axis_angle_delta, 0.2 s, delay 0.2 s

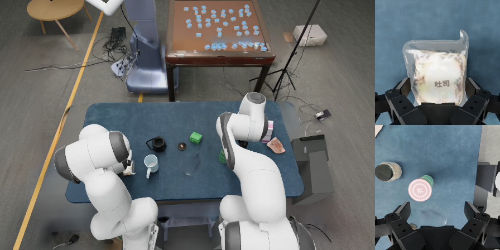R 345 -253 324, 0 0 -100, -100 -1 0, 85. L 340 387 21, 0 0 -100, -100 -5 0, 85. Camera -159 11 1263, 54 -1 -84, -2 -100 0

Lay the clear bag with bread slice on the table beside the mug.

right position: 0.0 0.0 0.0; gripper: 8.5
left position: -0.1 0.0 5.4; rotation: 0.63 0.76 -0.16 0.1
